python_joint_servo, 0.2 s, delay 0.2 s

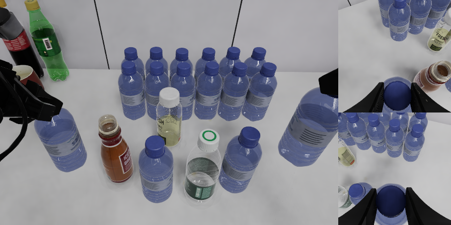R joints 17 58 -51 -1 44 -1, 272 -230 269, 66 20 -73, 29 -96 -1, 29. L joints -26 68 -46 1 32 0, 294 175 204, 59 -28 -76, -43 -90 0, 29. Camera 34 -16 440, 72 0 -70, 1 -100 1
right.servo_j([0.304, 1.016, -0.886, -0.013, 0.770, -0.025])
right.gripper.move(0.029)
left.servo_j([-0.458, 1.182, -0.808, 0.014, 0.553, -0.002])
left.gripper.move(0.029)

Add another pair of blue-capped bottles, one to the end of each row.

right.servo_j([0.382, 1.113, -1.164, -0.009, 0.923, -0.031])
right.gripper.move(0.010)
left.servo_j([-0.374, 1.348, -1.026, 0.008, 0.555, 0.006])
left.gripper.move(0.011)
